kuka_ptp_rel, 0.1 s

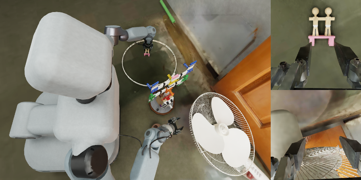R joints 147 -47 137 114 -101 8 -47, 461 -16 281, 70 36 -62, -26 93 24, 57. L joints 54 -37 -19 -43 -123 31 -50, 298 713 69, 2 16 -99, 99 -12 0, 36. Camera 159 -190 1290, 1 38 -93, 100 -3 0

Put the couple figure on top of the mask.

R: GRIP(58.1)
L: PTP_REL {A1 -0.64, A2 -0.32, A3 0.41, A4 1.04, A5 0.61, A6 0.13, A7 0.60}
L: GRIP(70.4)
